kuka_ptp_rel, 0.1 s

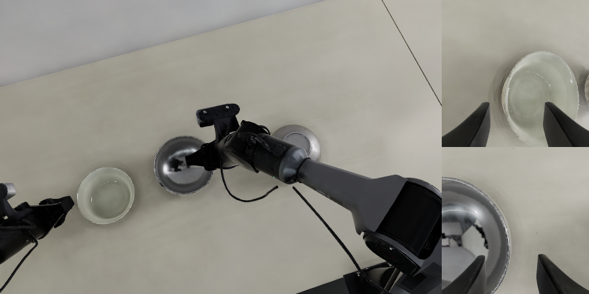R joints 37 110 -75 -5 41 42, 359 -59 96, 29 15 -94, -5 -98 -17, 40. L joints 19 95 -47 -58 42 54, 351 281 111, 45 -44 -78, 0 -87 49, 42. Camera 110 16 884, 32 -10 -94, -31 -95 0

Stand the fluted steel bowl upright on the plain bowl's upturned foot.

R: PTP_REL {A1 -0.08, A2 1.09, A3 0.29, A4 -0.04, A5 -1.26, A6 0.04}
R: GRIP(40.5)
L: PTP_REL {A1 -0.15, A2 0.46, A3 -0.01, A4 -0.36, A5 -0.16, A6 0.63}
L: GRIP(40.0)
